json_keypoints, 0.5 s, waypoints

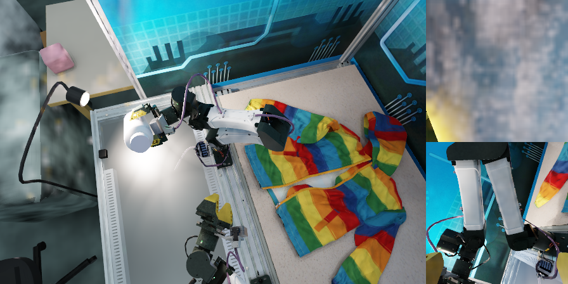R -74 53 214, 60 80 -1, 33 -26 -91, 93. L -274 349 222, -97 -23 1, -16 70 69, 84. Camera -119 -15 922, 10 35 -93, 96 -27 0
{"right": {"points": [-146.6, -42.6, 215.3, -92.8, 68.0, 265.0, -55.5, 38.1, 162.6]}, "left": {"points": [-157.3, 377.6, 220.7, -282.4, 385.9, 258.0, -265.5, 313.1, 185.8]}}

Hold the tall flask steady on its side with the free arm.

{"right": {"points": [-203.7, -27.4, 219.1, -147.0, 79.8, 272.7, -122.3, 61.6, 164.0]}, "left": {"points": [-171.0, 365.6, 203.8, -286.7, 326.1, 224.1, -267.5, 293.5, 174.5]}}
